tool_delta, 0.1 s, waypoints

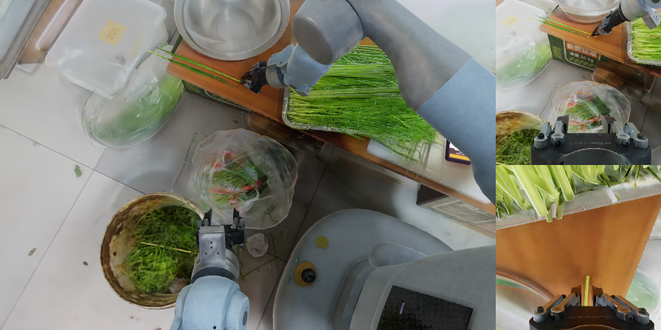R -18 997 514, -50 80 32, -41 10 -91, 15. L -55 778 89, -2 82 57, 100 0 4, 49. Camera 1010, 0 97 24, 100 0 0

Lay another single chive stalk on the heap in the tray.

R500501502500500500501 L500501500501500500502
